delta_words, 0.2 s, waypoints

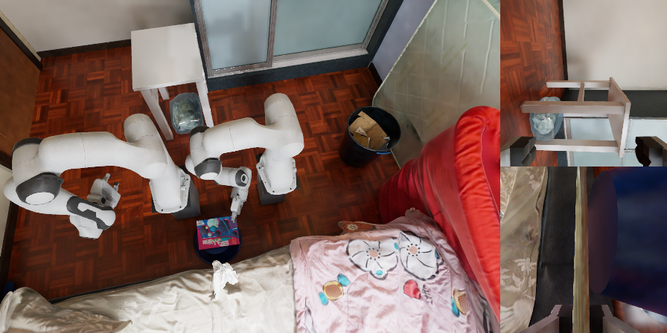R -89 1458 374, -22 17 -96, 3 99 16, 10. L -677 1258 516, 13 5 99, 1 -100 5, 77. Camera 1188, 0 90 43, 100 0 0

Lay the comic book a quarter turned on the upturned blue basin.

R left 2 up 1 near 2 tipnear 1 tipright 1 close 10 L right 0 tipright 1 open 1
